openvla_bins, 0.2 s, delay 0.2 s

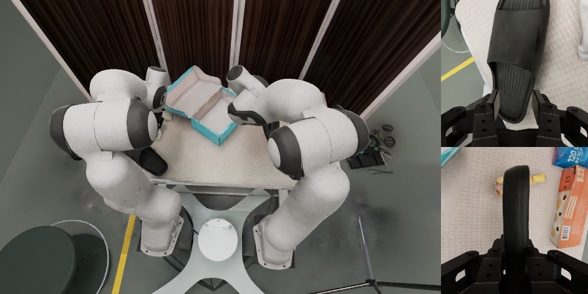R 195 -165 1123, 44 32 84, 89 -31 -35, 12. L -325 -51 1104, -25 77 59, 45 -45 78, 36. Camera 1106, 2 -47 -88

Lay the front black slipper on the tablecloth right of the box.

143 145 132 128 132 120 0 128 128 128 128 128 128 109
